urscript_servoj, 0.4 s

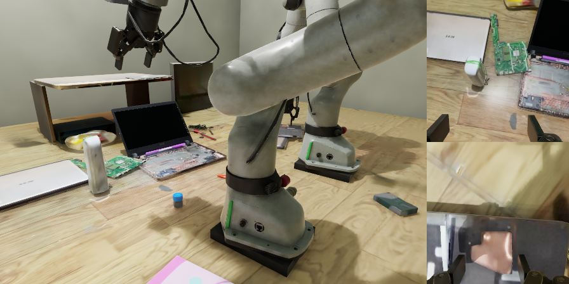R joints -34 19 -16 -138 13 154 1, 307 -643 42, -1 2 -100, -88 -47 0, 63. L joints 4 -64 6 -163 1 126 7, 349 309 393, 46 -2 -89, 0 -100 2, 88. Camera -290 772 437, 58 -74 -32, -79 -62 0
servoj([-0.5902, 0.3388, -0.2839, -2.4077, 0.2274, 2.6890, 0.0150]) # right
rq_move(72) # right
servoj([0.0674, -1.1171, 0.1045, -2.8454, 0.0208, 2.1943, 0.1242]) # left
rq_move(0) # left

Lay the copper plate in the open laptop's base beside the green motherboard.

servoj([-0.6011, 0.3633, -0.2661, -2.4083, 0.2514, 2.7339, -0.0020]) # right
